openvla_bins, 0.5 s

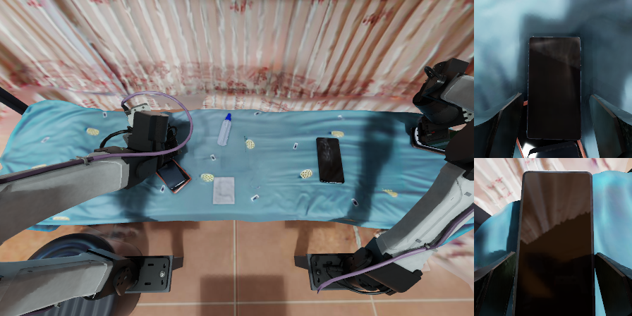R 645 -75 606, 84 42 35, -28 88 -38, 80. L -241 -27 603, -31 -32 89, 91 -38 18, 68. Camera 563, 0 -42 -91

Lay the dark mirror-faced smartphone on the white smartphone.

127 132 133 126 127 128 172 128 128 128 128 128 128 201
